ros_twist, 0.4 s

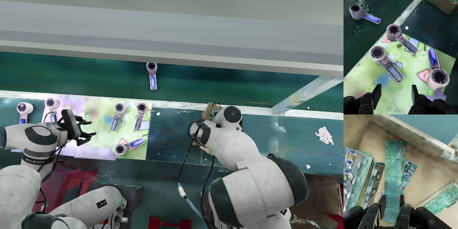R 416 -213 18, 5 -1 -100, -99 -13 -5, 28. L 329 392 174, 29 -50 -82, -86 -50 0, 56. Camera 170 4 1181, 25 2 -97, 8 -100 0

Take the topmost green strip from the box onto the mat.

right_twist: {linear: {x: -0.010, y: 0.019, z: 0.043}, angular: {x: 0.00, y: 0.00, z: 0.00}}
right_gripper: {position: 0.000}
left_twist: {linear: {x: 0.000, y: 0.000, z: 0.000}, angular: {x: 0.00, y: 0.00, z: 0.00}}
left_gripper: {position: 0.056}
